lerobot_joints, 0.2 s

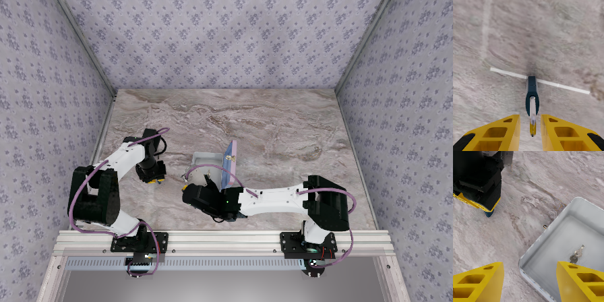R joints 80 96 62 -10 34 27, 169 108 146, 65 49 -58, 61 -79 1, 41. L joints -8 87 51 -55 1 -23, 232 270 44, -3 0 -100, 26 -97 -1, 16. Camera -164 -8 945, 50 0 -86, 0 -100 0
{"right_j1.pos": 79.8, "right_j2.pos": 95.5, "right_j3.pos": 62.2, "right_j4.pos": -10.4, "right_j5.pos": 34.1, "right_j6.pos": 26.9, "right_grip.pos": 44, "left_j1.pos": -7.9, "left_j2.pos": 87.2, "left_j3.pos": 51.2, "left_j4.pos": -55.2, "left_j5.pos": 0.9, "left_j6.pos": -23.2, "left_grip.pos": 17}

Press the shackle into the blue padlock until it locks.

{"right_j1.pos": 79.8, "right_j2.pos": 95.5, "right_j3.pos": 62.2, "right_j4.pos": -10.4, "right_j5.pos": 34.1, "right_j6.pos": 26.9, "right_grip.pos": 43, "left_j1.pos": -8.0, "left_j2.pos": 85.8, "left_j3.pos": 51.9, "left_j4.pos": -56.1, "left_j5.pos": 1.0, "left_j6.pos": -23.8, "left_grip.pos": 17}
